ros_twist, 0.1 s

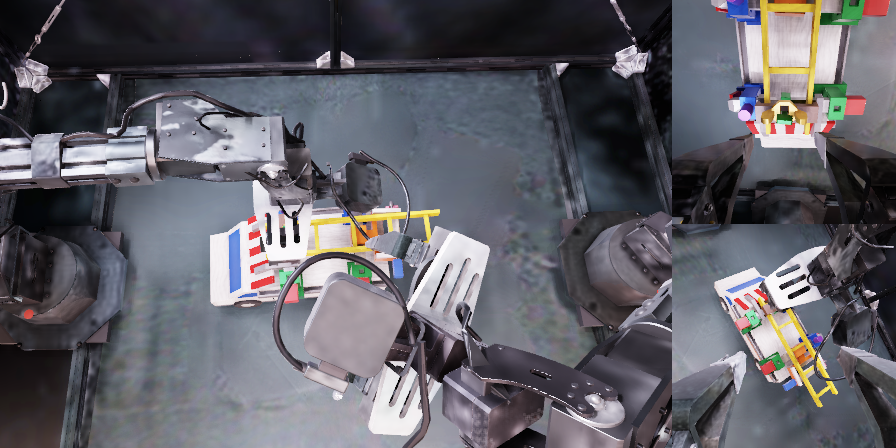R -97 1 396, 55 49 -68, 83 -42 36, 67. L 32 90 210, 2 4 -100, -100 -6 -2, 53. Camera -188 29 822, 34 -2 -94, -3 -100 1

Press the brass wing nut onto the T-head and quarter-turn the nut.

right_twist: {linear: {x: 0.000, y: 0.000, z: 0.000}, angular: {x: 0.00, y: 0.00, z: 0.00}}
right_gripper: {position: 0.068}
left_twist: {linear: {x: 0.002, y: 0.001, z: -0.007}, angular: {x: 0.00, y: 0.00, z: 0.00}}
left_gripper: {position: 0.053}
